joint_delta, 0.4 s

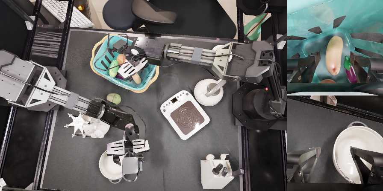R joints -16 27 11 -58 54 97, 274 -58 53, 70 1 -71, 18 -97 16, 56. L joints -13 44 -26 9 71 22, -93 -67 36, 14 -5 -99, 75 -65 14, 56. Camera 139 -5 758, -19 -2 -98, -9 100 0

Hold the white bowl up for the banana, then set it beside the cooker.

R499510501498500501500 L506513505500499501500
